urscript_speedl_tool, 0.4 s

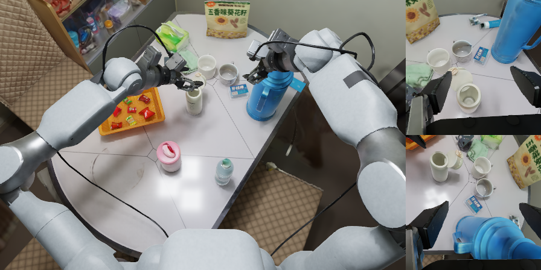R 157 784 545, -31 83 47, 46 -31 83, 88. L -19 878 558, 62 67 41, 62 -11 -77, 75. Camera 1147, 1 93 37, 100 -1 0

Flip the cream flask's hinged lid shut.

speedl(in_tool([0.005, -0.157, 0.230, 0.00, 0.62, 0.03]), a=5) # right
rq_move(27) # right
speedl(in_tool([-0.054, -0.051, 0.101, 0.76, -0.48, -0.70]), a=5) # left
rq_move(64) # left
